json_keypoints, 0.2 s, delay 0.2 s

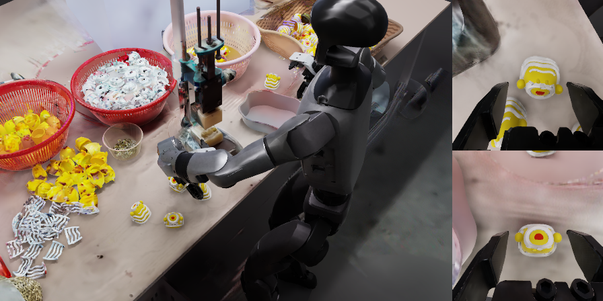R 153 -361 32, 33 -1 -94, -8 -100 -1, 64. L 267 137 32, -27 -23 -94, -64 77 -1, 64. Camera -149 805 1004, 31 -61 -73, -90 -44 0
{"right": {"points": [113.3, -359.7, 145.5, 156.0, -319.3, 32.7, 149.5, -403.3, 31.6]}, "left": {"points": [298.7, 164.9, 144.3, 239.6, 169.6, 31.8, 293.5, 105.1, 32.2]}}

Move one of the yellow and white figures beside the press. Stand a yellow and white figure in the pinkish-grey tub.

{"right": {"points": [112.2, -359.3, 141.7, 153.9, -334.1, 28.8, 149.2, -387.8, 27.9]}, "left": {"points": [297.5, 164.8, 139.9, 247.3, 159.9, 27.6, 281.9, 117.8, 27.2]}}
